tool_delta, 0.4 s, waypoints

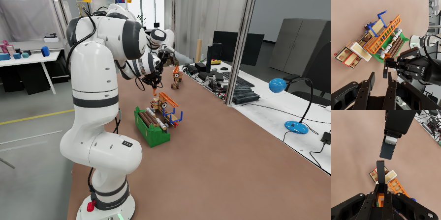R -76 465 1049, 19 88 44, 98 -14 -13, 16. L -60 418 1127, -26 71 -65, -16 -70 -70, 34. Camera 716, 0 53 85, 100 0 0

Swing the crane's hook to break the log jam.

R500500500500500500484 L495509520496503503499
